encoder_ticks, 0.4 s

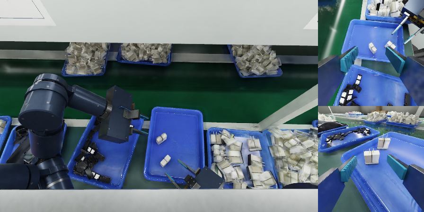R joints 96 -66 -21 109 -68 -66 -94, 220 -53 71, 65 63 -42, 69 -72 -1, 63. L joints -101 -104 144 -129 -23 112 19, 353 56 181, 0 -62 -78, -100 0 0, 55. Torso joints 549. Base. Head 0 62. Camera 154 2 695, 48 0 -88, 0 -100 -1
3143,1298,1804,3286,1271,1302,973,63,898,865,3683,575,1781,3325,2261,55,549,0,0,2048,2048,2753

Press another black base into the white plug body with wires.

3134,1310,1799,3308,1261,1294,963,62,898,865,3683,575,1781,3325,2261,53,549,0,0,2048,2048,2751
